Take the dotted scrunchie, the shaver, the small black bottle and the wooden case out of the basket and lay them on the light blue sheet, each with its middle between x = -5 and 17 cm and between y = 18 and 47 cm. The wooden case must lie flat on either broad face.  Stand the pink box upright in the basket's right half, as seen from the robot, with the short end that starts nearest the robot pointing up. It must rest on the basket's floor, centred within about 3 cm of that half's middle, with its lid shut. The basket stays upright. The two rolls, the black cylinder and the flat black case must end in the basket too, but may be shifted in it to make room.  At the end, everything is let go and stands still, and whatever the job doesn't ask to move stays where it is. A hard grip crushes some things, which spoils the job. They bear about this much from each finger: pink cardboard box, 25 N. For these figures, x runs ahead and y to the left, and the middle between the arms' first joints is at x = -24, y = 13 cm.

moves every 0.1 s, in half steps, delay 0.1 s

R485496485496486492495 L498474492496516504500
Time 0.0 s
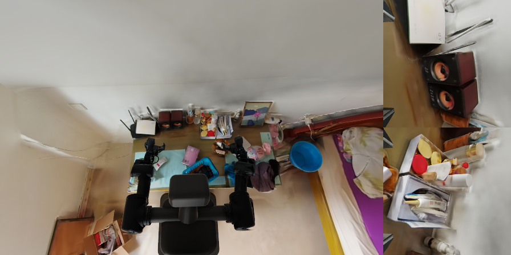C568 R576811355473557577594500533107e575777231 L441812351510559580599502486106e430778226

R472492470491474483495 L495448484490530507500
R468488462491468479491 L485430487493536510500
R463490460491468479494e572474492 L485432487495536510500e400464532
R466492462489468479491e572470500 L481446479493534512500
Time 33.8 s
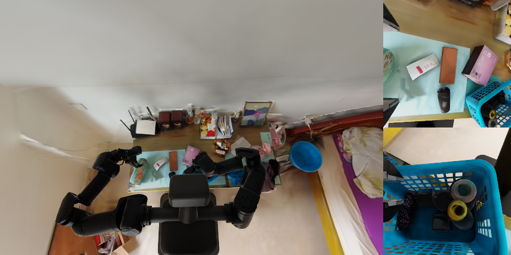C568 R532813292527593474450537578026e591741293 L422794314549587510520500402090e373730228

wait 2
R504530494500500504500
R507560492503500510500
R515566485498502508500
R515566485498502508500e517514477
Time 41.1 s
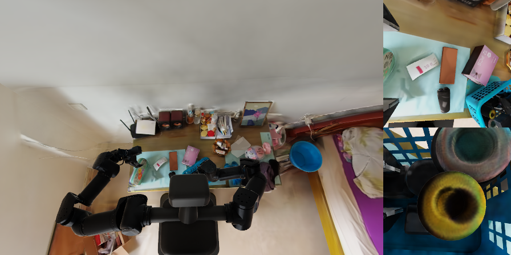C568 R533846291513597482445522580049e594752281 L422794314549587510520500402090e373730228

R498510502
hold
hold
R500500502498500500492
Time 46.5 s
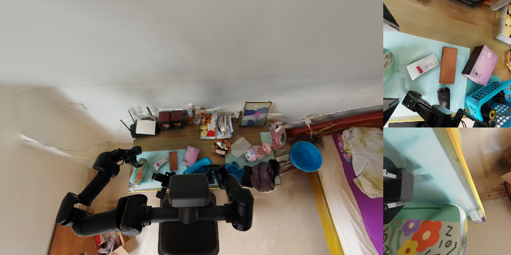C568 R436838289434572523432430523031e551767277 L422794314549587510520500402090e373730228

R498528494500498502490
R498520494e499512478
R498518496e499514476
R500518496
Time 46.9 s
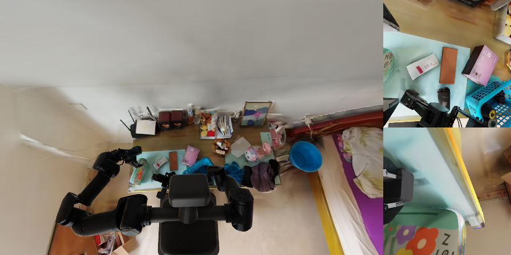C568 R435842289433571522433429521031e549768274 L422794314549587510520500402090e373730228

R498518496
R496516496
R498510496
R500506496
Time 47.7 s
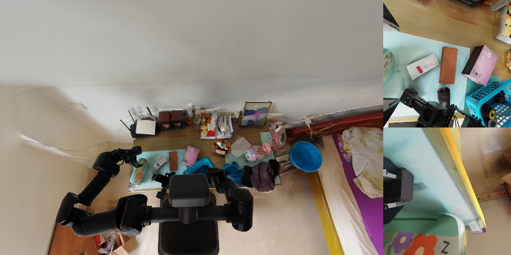C568 R435845289433571522433429522031e548769272 L422794314549587510520500402090e373730228

hold
hold
hold
hold
R500500500500498502515
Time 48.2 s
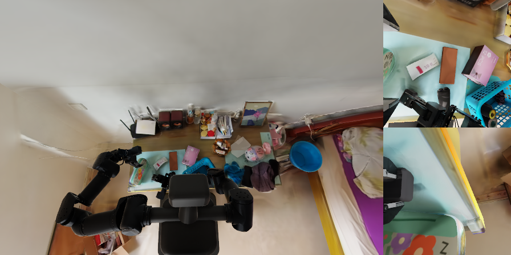C568 R435846288433571522433429522031e548770271 L422794314549587510520500402090e373730228

R500500500500498502515
R502502502500500500512
hold
hold
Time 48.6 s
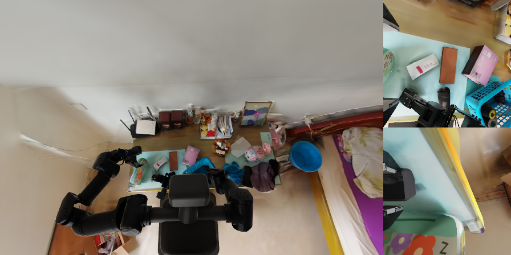C568 R435846288433571522433429522044e549770271 L422794314549587510520500402090e373730228

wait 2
R518472495
R535446490
R556438497497492490500
R568440502495482480500
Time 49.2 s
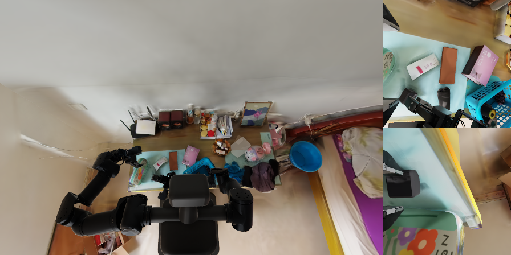C568 R440840286434572520431431522045e555769273 L422794314549587510520500402090e373730228

R575440515497478476500
R577442519496478474500e561458548
R577444521494478474500e555456545
R575444519494478474500
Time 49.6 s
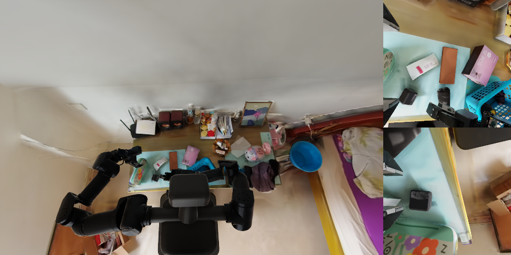C568 R456830286447585506416447513045e568762283 L422794314549587510520500402090e373730228

R577444521496476474500
R575444521494476474500
R572452524497480476496
R565456522499482478500
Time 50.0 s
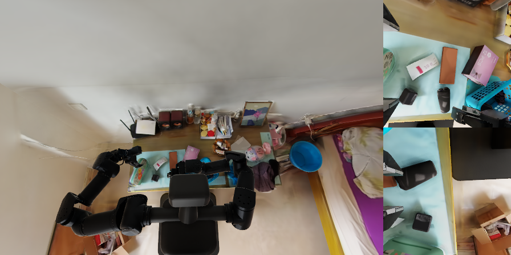C568 R472820288465593493406465501044e575752291 L422794314549587510520500402090e373730228

R549468515499486484500
R549472515501486484500
R565476510499482478500
R551480511499484482500
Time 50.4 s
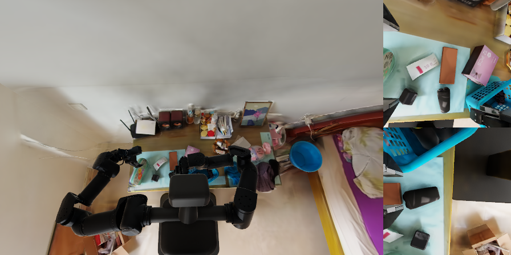C568 R484814290480597488403479490042e579745296 L422794314549587510520500402090e373730228

R553486515503484482500e510480507
R567490512503482478500e512480507
R553492511501488482500
R553496513503486482500
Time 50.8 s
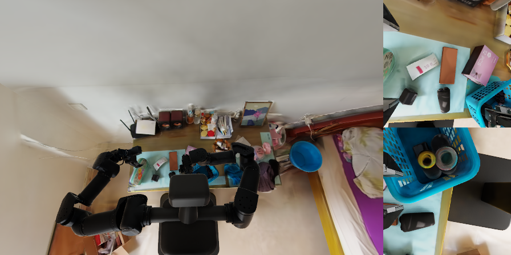C568 R496812292496599486403493478042e582740298 L422794314549587510520500402090e373730228

R567498510503482478500
R557500511503486482500
R557502511503486482494
R569504510503484476494
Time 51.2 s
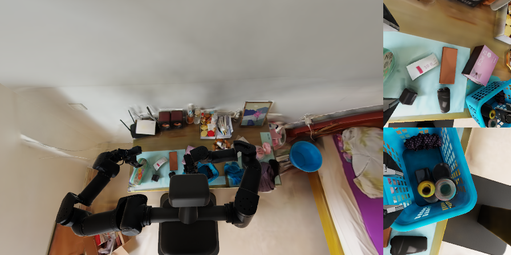C568 R507811293511599488406506468041e583736299 L422794314549587510520500402090e373730228

R557502511503488480500
R555502511503486482500
R559502508503484480500
R555502509503486482500e499464516
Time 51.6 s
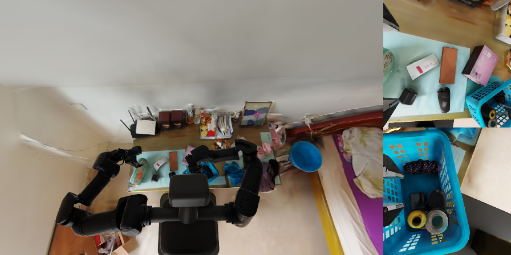C568 R519812295526596492412521458036e584733301 L422794314549587510520500402090e373730228

R530500506501492490500e495462518
R527498508504492492500
R528498504503492490500
R530500502501492490500
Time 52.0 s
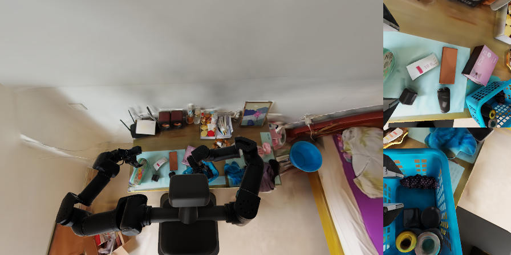C568 R527813296535594495417528453036e584728303 L422794314549587510520500402090e373730228

R522500503502494492500e491470515
R518500505502496494500e489464517
R518496507502494494500
R516498503502494494500
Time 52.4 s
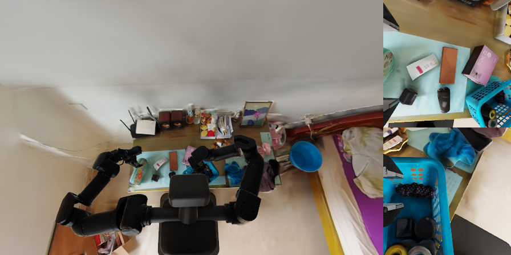C568 R531813296539592497420533450036e583724304 L422794314549587510520500402090e373730228

R516498501502494494500
R514498501500494496500e491476511
R508498502e491478511
R504496504
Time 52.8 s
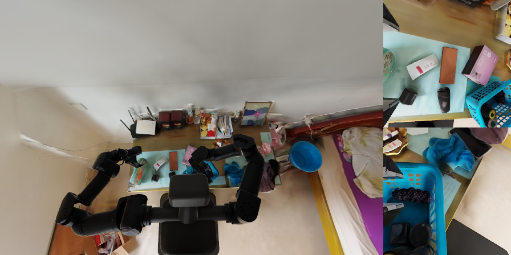C568 R534813296542591499423535447036e583722305 L422794314549587510520500402090e373730228

hold
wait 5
R508530500508498504500
R514558497515494509500
R517558485508494507500
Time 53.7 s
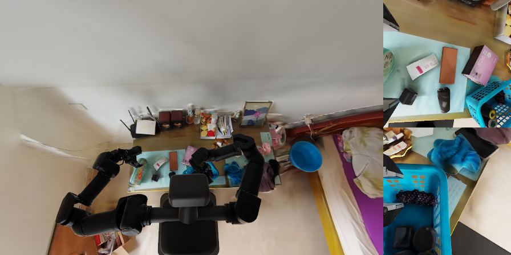C568 R534816298540591505423537448036e583722305 L422794314549587510520500402090e373730228

R517560485508494507500
R515568491513494509500
R517556485508496505500
R515554487506496506500
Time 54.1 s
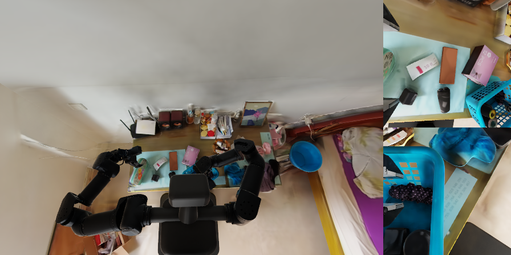C568 R537829297534593516423537447036e586728302 L422794314549587510520500402090e373730228

R514560497508496507500
R516550495
R510534493
R500518498
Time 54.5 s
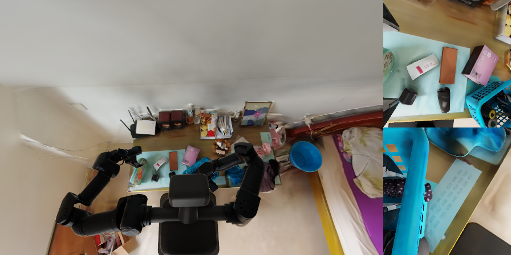C568 R539838297530593520423536447036e587733300 L422794314549587510520500402090e373730228

R498508496
R498504496
R498504496
R496506496
